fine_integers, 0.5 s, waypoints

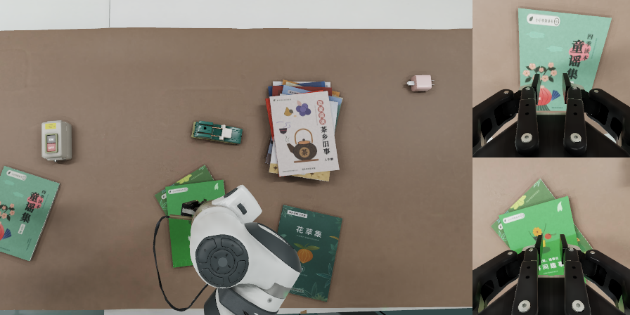R 422 72 119, 18 13 -98, -14 -98 -15, 26. L 445 640 117, -7 -9 -99, -22 -97 10, 31. Camera 455 11 861, 11 0 -99, -1 -100 0
42227,7213,11884,-29800,2324,-2535,2562,44483,64048,11690,30259,-3501,-977,3149

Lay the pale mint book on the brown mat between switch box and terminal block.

40891,16235,9937,-29853,2356,-2376,2583,43761,66674,9552,29935,-4176,-534,3175
